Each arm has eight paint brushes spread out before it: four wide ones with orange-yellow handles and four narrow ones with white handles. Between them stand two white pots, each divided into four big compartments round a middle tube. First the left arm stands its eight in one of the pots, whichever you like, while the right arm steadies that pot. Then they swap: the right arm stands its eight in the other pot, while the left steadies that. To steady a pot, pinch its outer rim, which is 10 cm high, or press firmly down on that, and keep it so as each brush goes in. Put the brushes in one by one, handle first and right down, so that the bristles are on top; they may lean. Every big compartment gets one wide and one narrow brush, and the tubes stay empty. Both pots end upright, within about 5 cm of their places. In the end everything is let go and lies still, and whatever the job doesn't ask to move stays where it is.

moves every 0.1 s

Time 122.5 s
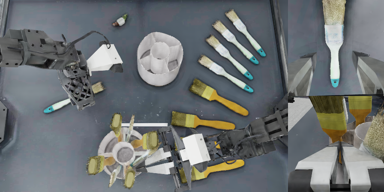C573 R496677257405513473473500596000 L453695310488599493545499411046

R511528503502500491500 L508505505500499501500
R511528503502500491500 L509505505
R511528503502500491500 L508503504
R511528503502500491500 L507501503
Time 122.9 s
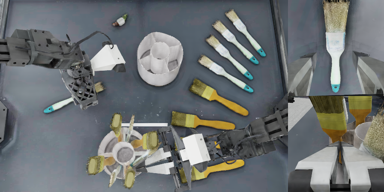C573 R496677257405513473473500596000 L454697310487599492545499411046

R511528503502500491500 L506499503
R511528503502500491500 L505498503
R511528503502500491500 L506498503
R511528503502500491500 L505497503
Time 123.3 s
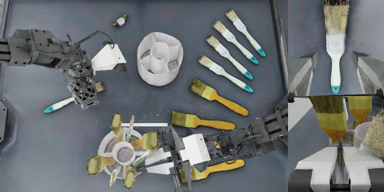C573 R496677257405513473473500596000 L455697311487599492545499411046

R511528503502500491500 L504498502
R511528503502500491500 L502499501
R511528503502500491500
R511528503502500491500
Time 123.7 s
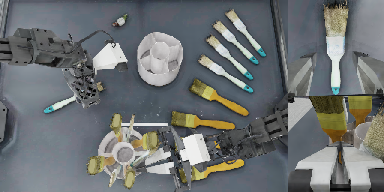C573 R496677257405513473473500596000 L455697311488599493545499411046

R511528503502500491500
R511528503502500491500 L503508500
R511528503502500491500 L504516501
R511528503502500491500 L505517501
R511528503502500491500 L504514501
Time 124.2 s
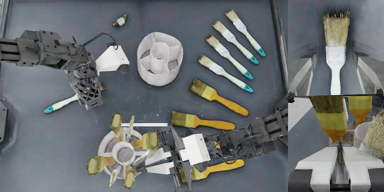C573 R496677257405513473473500596000 L456701312487599492546499411046

R511528503502500491500 L503510501
R511528503502500491500 L503507501
R511528503502500491500 L502505500
R511528503502500491500 L502504500
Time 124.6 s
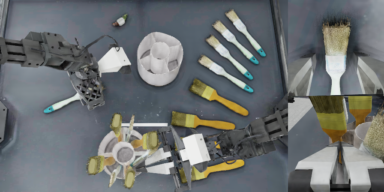C573 R496677257405513473473500596000 L457704312487599492546499411046

R511528503502500491500 L502503500500501499460
R511528503502500491500 L501501500500501500460
R511528503502500491500 L501500500500501500468
R511528503502500491500 L500501499500501500475
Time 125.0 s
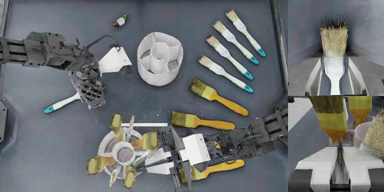C573 R496677257405513473473500596000 L457704312487599493546499411025

R511528503502500491500 L499501499500501500475
R511528503502500491500 L499501499500501500475
R511528503502500491500 L500482496504503492490
R511528503502500491500 L502463494507505485490
R511528503502500491500 L502456489509507480490
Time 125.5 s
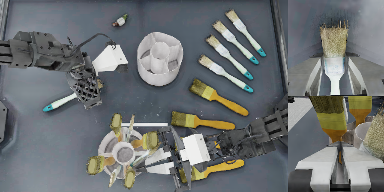C573 R496677257405513473473500596000 L458700312494600497544499410025

R511528503502500491500 L503460485509508479490
R511528503502500491500 L501467482508508479490
R511528503502500491500 L501469481508508478490
R511528503502500491500 L501470481507508478490
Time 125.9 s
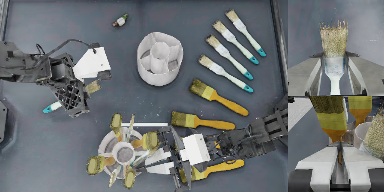C573 R496677257405513473473500596000 L459685306523597508534499406025

R511528503502500491500 L501472480506508478490
R511528503502500491500 L502472480505508478490
R511528503502500491500 L502472481504508478490
R511528503502500491500 L502472481504508478490
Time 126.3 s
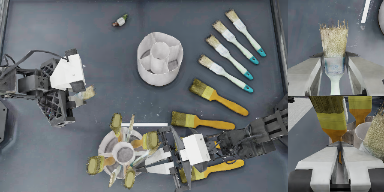C573 R496677257405513473473500596000 L460675300549586510524498403025

R511528503502500491500 L502472480503508478490
R511528503502500491500 L502473479503508478490
R511528503502500491500 L502473479502508477490
R511528503502500491500 L502474480501509477490
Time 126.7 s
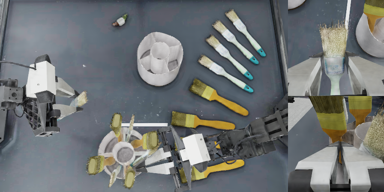C573 R496677257405513473473500596000 L461664293572569508515496401025

R511528503502500491500 L502474480501509478490
R511528503502500491500 L502474480500508478490
R511528503502500491500 L502474479499508478490
R511528503502500491500 L503475479499508478490
